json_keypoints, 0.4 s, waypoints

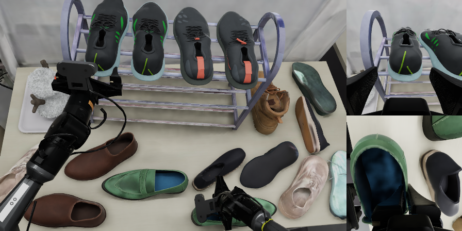R 151 -236 66, 19 0 -98, 98 9 19, 6. L 433 131 414, 93 -10 -36, -11 -99 1, 99. Camera -3 6 1046, 43 -10 -90, -5 -99 9
{"right": {"points": [127.5, -235.1, 183.7, 137.8, -236.9, 63.4, 163.3, -234.5, 68.4]}, "left": {"points": [321.9, 143.7, 457.5, 426.5, 71.8, 414.6, 439.2, 190.5, 412.8]}}

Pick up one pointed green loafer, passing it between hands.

{"right": {"points": [126.3, -236.5, 240.8, 139.1, -238.3, 121.1, 158.7, -236.5, 124.9]}, "left": {"points": [322.0, 143.8, 457.6, 426.6, 71.7, 414.8, 439.4, 190.8, 413.0]}}
